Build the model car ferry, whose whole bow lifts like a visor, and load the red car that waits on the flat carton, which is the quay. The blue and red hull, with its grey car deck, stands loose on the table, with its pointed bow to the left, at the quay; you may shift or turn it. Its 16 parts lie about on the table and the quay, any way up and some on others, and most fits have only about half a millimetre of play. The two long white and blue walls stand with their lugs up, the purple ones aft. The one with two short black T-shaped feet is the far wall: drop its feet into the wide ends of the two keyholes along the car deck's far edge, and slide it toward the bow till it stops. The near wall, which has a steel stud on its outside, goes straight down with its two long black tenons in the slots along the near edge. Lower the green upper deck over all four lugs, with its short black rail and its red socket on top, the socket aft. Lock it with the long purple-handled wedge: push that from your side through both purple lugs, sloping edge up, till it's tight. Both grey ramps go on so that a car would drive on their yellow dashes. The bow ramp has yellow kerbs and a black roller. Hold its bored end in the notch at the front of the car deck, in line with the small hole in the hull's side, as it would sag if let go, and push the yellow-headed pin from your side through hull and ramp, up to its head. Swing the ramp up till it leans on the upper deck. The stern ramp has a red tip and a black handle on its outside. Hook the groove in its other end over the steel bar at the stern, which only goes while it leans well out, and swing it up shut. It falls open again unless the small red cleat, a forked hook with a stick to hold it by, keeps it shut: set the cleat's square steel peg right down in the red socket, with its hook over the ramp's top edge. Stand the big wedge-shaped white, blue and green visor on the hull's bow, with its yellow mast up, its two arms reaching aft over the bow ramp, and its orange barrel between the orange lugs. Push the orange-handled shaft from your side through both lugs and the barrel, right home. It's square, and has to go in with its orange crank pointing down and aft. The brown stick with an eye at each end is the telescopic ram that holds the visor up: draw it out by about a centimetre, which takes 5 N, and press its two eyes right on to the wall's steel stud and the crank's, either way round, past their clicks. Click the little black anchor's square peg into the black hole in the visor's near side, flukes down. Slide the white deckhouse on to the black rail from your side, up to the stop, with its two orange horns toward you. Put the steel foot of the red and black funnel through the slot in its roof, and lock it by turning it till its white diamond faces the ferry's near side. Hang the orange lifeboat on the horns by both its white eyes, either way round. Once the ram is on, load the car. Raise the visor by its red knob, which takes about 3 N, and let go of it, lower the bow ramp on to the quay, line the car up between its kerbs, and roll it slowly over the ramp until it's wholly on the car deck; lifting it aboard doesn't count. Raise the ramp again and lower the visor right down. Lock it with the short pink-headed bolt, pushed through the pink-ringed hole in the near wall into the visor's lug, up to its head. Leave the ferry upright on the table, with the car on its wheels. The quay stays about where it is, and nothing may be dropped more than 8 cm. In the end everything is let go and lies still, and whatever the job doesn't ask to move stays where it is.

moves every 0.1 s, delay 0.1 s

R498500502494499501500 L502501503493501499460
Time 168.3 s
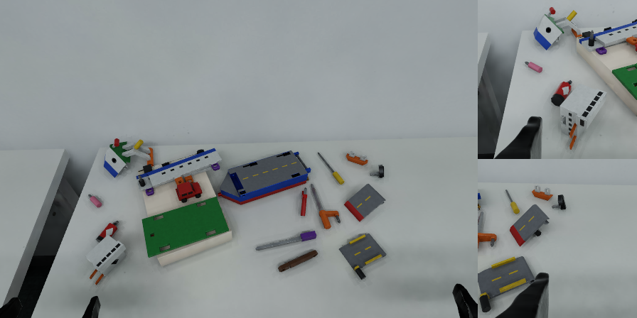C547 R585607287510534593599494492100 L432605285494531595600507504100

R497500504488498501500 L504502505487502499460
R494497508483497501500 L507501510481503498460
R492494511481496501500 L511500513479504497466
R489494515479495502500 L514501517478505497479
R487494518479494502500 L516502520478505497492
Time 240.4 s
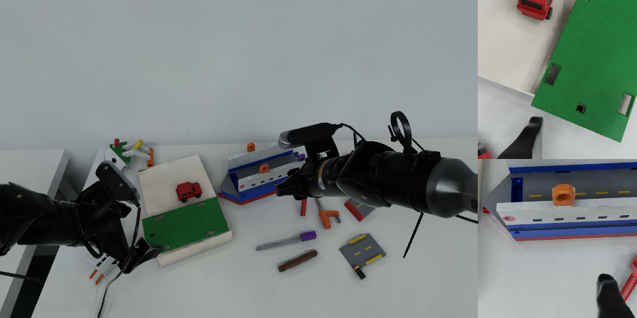C547 R527614340482579558596499530031 L452618320537584539566506425098

R526495480500504500500 L511508508498512500500
R526495479500504500500 L511508507498513501500
R529494477500504500500 L512508508498514501500
R534494473500504500500 L513510510498516501500
R526495480500503500500 L510509506498513501500
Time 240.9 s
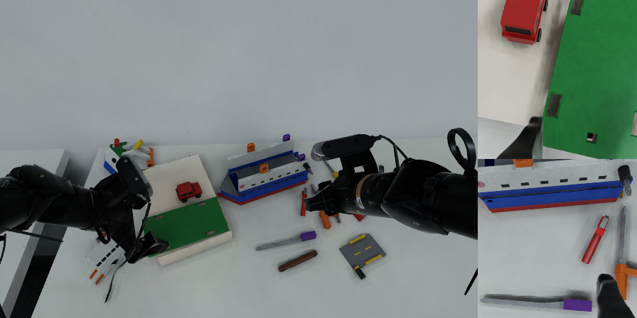C547 R538611331485579559597499525031 L455620324542585532554506416098

R526496479500504500500 L509509505498513502500
R529496476500504500500 L509508505498513502500
R534496471499505500500 L510509506498514502500
R527498477499504500500 L508508503498512501500
R527498477498504499500 L506505500498508501500
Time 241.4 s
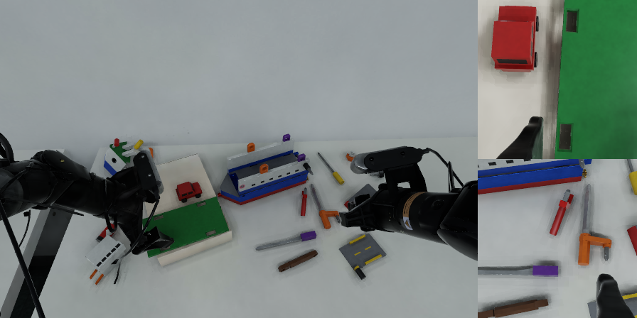C547 R550609323488578561598500520031 L458623328545586524540505408098

R530498474498504499500 L504503498499504501500
R535497470498504499500 L503502497499503501500
R527500475498503499500 L503502497
R526500476497503499500 L502502497
R526500476497503499500 L502502498
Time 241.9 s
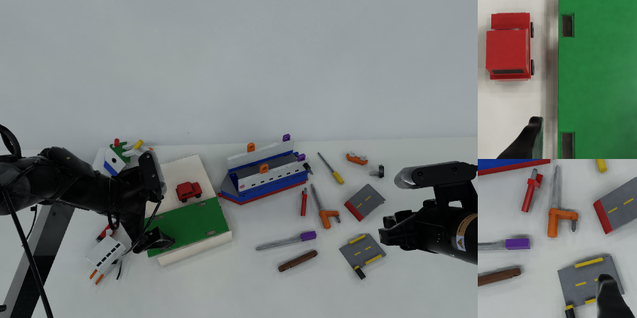C547 R562606313492578562599499514031 L459624328545587522535505407098

R527499475498503499500 L501501498
R522501477497503500500
R516501482497502500500
R513502485
R510502487
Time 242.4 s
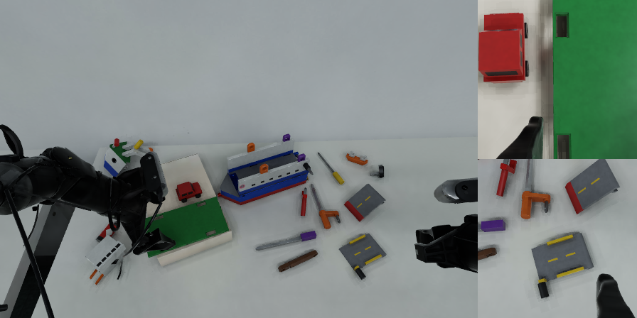C547 R571605306495578562600499510031 L459624328545587521534505406098

R509502488498501500500
R507502489
R507502489
R506502490
R506502490
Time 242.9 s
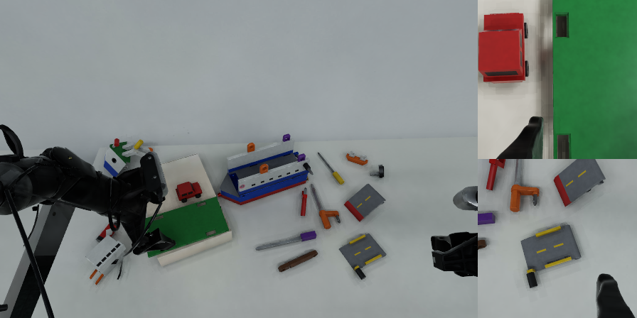C547 R574604303496578562600499509031 L459624328545587521534505406098

R504503491498500500500
R501503493
R499503495
R499503496
R500503496
